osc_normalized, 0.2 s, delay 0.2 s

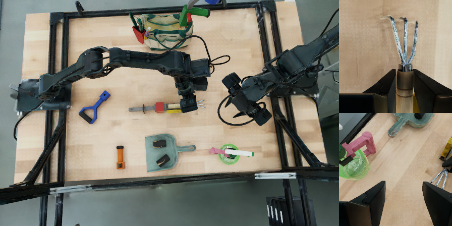R -143 -208 173, -31 48 -82, 83 56 1, 40. L -78 -81 39, -46 -24 -85, -88 -2 48, 16. Camera -319 11 986, 22 -1 -98, -6 -100 -1

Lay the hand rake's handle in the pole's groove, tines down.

[0.000, 0.000, 0.000, 0.000, 0.000, 0.000, -0.04, 0.003, 0.012, -0.009, 0.000, 0.000, 0.000, 0.27]
